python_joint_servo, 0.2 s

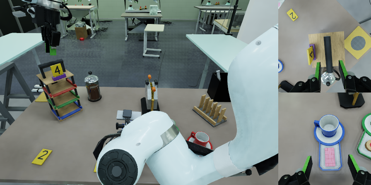R joints 46 1 24 -139 -69 135 125, 290 37 66, 71 1 -70, 1 -100 0, 80. L joints -32 13 28 -77 4 76 -136, 558 384 325, -19 17 -97, 69 73 -1, 41. Camera -94 1 563, 83 1 -57, 1 -100 1
right.servo_j([0.796, 0.021, 0.416, -2.428, -1.210, 2.351, 2.190])
right.gripper.move(0.080)
left.servo_j([-0.555, 0.224, 0.495, -1.341, 0.078, 1.334, -2.379])
left.gripper.move(0.041)

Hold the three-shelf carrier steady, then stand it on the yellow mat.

right.servo_j([0.796, 0.021, 0.416, -2.428, -1.210, 2.352, 2.189])
left.servo_j([-0.563, 0.197, 0.494, -1.417, 0.088, 1.384, -2.390])
left.gripper.move(0.042)
